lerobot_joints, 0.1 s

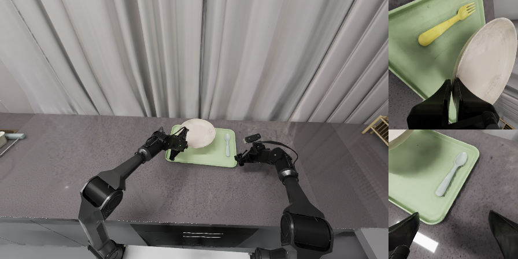R joints -5 86 -65 36 41 -53, 402 -253 95, 59 30 -75, 45 -89 -1, 99. L joints -28 103 -90 -3 41 -87, 430 38 101, 53 -34 -78, 67 -40 63, 5. Camera -103 -18 787, 68 2 -73, 5 -100 2
{"right_j1.pos": -5.3, "right_j2.pos": 85.9, "right_j3.pos": -64.6, "right_j4.pos": 36.0, "right_j5.pos": 41.1, "right_j6.pos": -53.4, "right_grip.pos": 99, "left_j1.pos": -28.3, "left_j2.pos": 103.4, "left_j3.pos": -90.0, "left_j4.pos": -3.4, "left_j5.pos": 40.9, "left_j6.pos": -86.7, "left_grip.pos": 5}

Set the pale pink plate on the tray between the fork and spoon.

{"right_j1.pos": -5.4, "right_j2.pos": 85.2, "right_j3.pos": -64.3, "right_j4.pos": 41.7, "right_j5.pos": 38.5, "right_j6.pos": -54.4, "right_grip.pos": 99, "left_j1.pos": -29.6, "left_j2.pos": 106.1, "left_j3.pos": -92.9, "left_j4.pos": -4.2, "left_j5.pos": 39.6, "left_j6.pos": -86.6, "left_grip.pos": 0}
